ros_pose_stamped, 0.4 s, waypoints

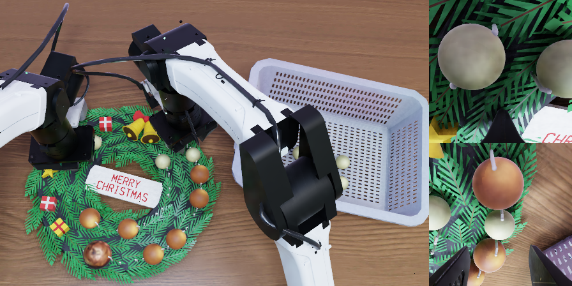R 339 -57 79, -9 -17 -98, 55 -83 10, 42. L 311 150 29, -4 -10 -99, 3 -99 10, 0. Camera 4 -7 833, 40 -11 -91, -3 -99 11
right_pose: {position: {x: 0.3389, y: -0.0573, z: 0.0787}, orientation: {x: 0.955, y: 0.281, z: -0.068, w: 0.071}}
right_gripper: {position: 0.0421}
left_pose: {position: {x: 0.3106, y: 0.1502, z: 0.0294}, orientation: {x: 0.998, y: 0.014, z: -0.023, w: 0.051}}
left_gripper: {position: 0.0000}

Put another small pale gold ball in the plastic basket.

right_pose: {position: {x: 0.3344, y: -0.0643, z: 0.0342}, orientation: {x: 0.955, y: 0.281, z: -0.068, w: 0.070}}
right_gripper: {position: 0.0429}
left_pose: {position: {x: 0.3085, y: 0.1526, z: 0.0164}, orientation: {x: 0.998, y: 0.014, z: -0.021, w: 0.049}}
